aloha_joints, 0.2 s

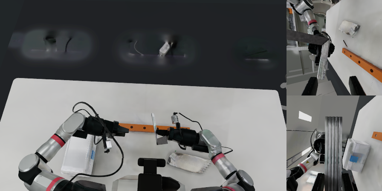R joints -32 -45 32 -85 28 -57 55, 331 -48 233, 12 99 9, 19 7 -98, 26. L joints -39 69 -30 -98 -42 -61 86, 320 124 263, -7 -93 -37, -6 37 -93, 49. Camera 27 6 1352, 42 3 -91, 4 -100 -1
[-0.677, 1.204, -0.516, -1.711, -0.736, -1.060, 1.507, 0.58, -0.562, -0.790, 0.550, -1.492, 0.494, -0.992, 0.954, 0.30]

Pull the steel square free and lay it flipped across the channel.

[-0.529, 1.238, -0.416, -1.634, -0.693, -1.177, 1.628, 0.59, -0.745, -0.818, 0.626, -1.393, 0.647, -1.039, 0.917, 0.00]
